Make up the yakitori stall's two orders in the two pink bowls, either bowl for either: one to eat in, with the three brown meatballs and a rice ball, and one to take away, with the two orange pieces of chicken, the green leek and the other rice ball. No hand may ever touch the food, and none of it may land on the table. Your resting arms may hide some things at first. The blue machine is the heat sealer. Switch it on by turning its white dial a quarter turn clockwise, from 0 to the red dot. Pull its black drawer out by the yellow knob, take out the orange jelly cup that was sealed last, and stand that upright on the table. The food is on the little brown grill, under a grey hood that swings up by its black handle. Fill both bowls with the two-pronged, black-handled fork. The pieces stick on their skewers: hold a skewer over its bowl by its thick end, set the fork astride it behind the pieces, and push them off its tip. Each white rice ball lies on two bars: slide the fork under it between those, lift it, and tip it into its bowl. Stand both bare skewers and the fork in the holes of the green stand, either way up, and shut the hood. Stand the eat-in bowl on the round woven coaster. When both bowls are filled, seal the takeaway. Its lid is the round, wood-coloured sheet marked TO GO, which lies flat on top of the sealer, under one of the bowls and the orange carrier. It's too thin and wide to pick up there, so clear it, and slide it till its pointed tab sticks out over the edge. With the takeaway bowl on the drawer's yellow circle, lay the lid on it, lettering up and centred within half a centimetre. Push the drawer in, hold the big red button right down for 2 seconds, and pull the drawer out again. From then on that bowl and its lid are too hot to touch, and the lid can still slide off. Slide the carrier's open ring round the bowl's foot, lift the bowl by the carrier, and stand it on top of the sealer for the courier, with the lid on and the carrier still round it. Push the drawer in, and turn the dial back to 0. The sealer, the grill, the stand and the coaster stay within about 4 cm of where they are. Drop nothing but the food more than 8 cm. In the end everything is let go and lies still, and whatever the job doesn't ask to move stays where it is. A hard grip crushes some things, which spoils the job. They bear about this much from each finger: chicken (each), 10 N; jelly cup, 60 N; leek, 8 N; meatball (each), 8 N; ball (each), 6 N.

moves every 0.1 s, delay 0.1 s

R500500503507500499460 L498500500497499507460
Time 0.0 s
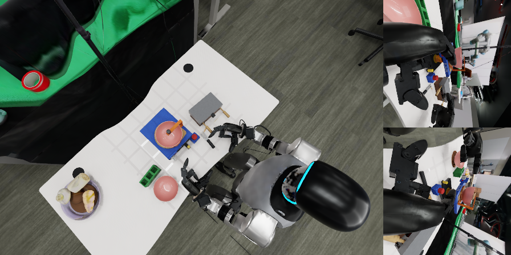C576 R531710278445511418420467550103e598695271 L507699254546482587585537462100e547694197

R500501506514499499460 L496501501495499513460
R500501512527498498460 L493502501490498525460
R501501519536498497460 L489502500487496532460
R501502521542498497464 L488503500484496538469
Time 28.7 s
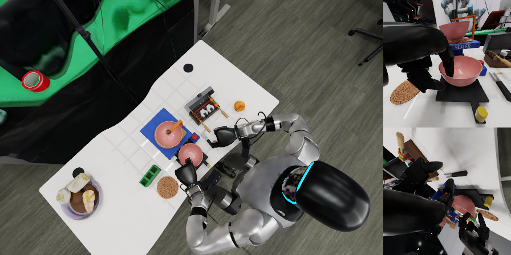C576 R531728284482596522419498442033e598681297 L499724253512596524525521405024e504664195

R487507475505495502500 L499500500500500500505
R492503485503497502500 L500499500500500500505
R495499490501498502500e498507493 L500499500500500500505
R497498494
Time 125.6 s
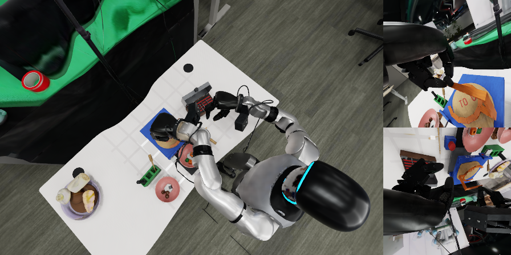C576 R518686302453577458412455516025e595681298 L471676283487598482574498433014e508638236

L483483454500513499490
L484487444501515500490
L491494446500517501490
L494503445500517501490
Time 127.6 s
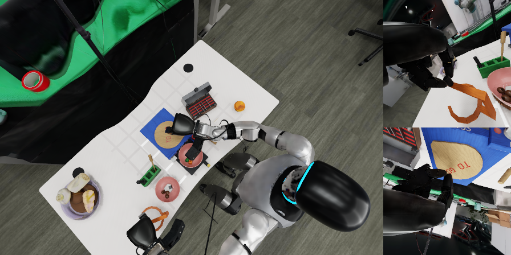C576 R478700290466593513406466500000e555675287 L455700196480597489538498408014e507642183

R494505494505499498500 L501517495
R497500492 L501518498
R497498490501497500500 L501519498501497500490
R497498490501497501500 L501519498
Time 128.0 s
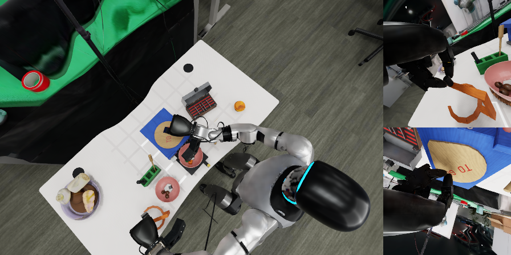C576 R477702291468593517405468500000e553674285 L456706197481598490538498407014e506646184

R496498490501497501500 L501518497500497501490
R497498492 L501519497500497501490
R498498495 L501520497500497501490
R499499496 L500517495500496501490
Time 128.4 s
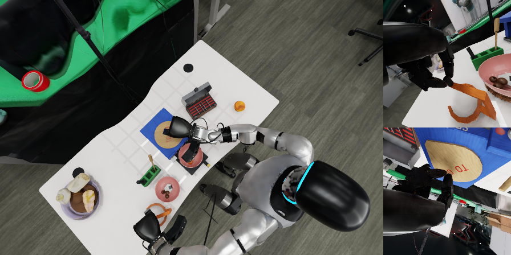C576 R476702289467593517406467498000e552674284 L457714199481598490537498407014e505651186

R499499498 L498514494501496502490
L498508493501496501490
L498503493501497501490
L500501494500497500527
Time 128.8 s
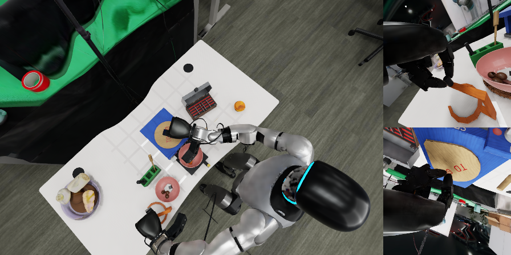C576 R476702289467593517406467497000e552674284 L456717199480597490538498408014e504655188

L501501494500497500527
L501501494500497500520
L501501494501498500514
L501501494500498500510
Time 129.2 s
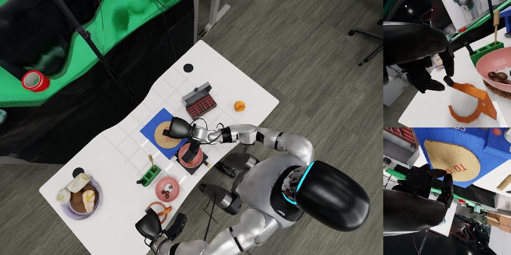C576 R476702289467593517406467497000e552674284 L456717198480598490539499408029e504655188

L500500496500499500507
L500500499500499500506
L500500499500500500505
L500500499500500500505
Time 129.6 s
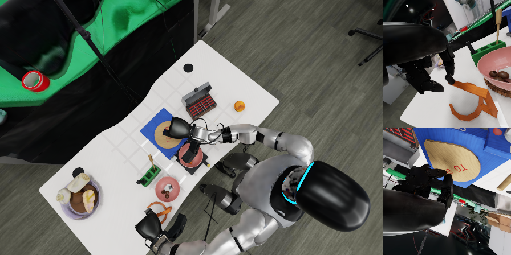C576 R476702289467593517406467497000e552674284 L456717197480597490540499408032e505655187

L500500499500500500505
L500500500500500500505
L500500500500500500505
L500500500500500500505
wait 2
R498507500 L502489501
R495513501 L505478502
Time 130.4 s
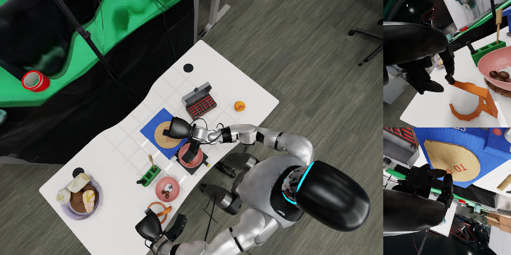C576 R476702289467593517406467497000e551674283 L456716197480597490541499409032e505653186

R495517502 L511477508500504499495
R497518504499500499500 L517484513501508498495
R500516504 L529489526503519501500
R501513503 L538490537506527504500
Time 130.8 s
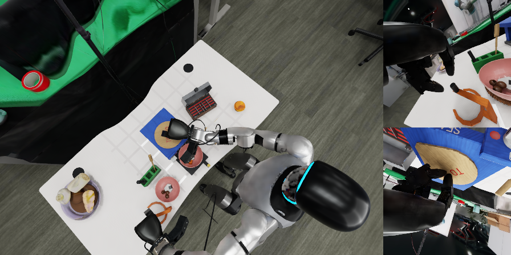C576 R474707289466593516406466496000e549673280 L460707200477597494535502406032e507645182

R502509502 L550492551507536507500
R503508502 L556492558508540508500
R507508508499501497500 L560492562509541510500
R511508514499501497500 L561492563509541511500
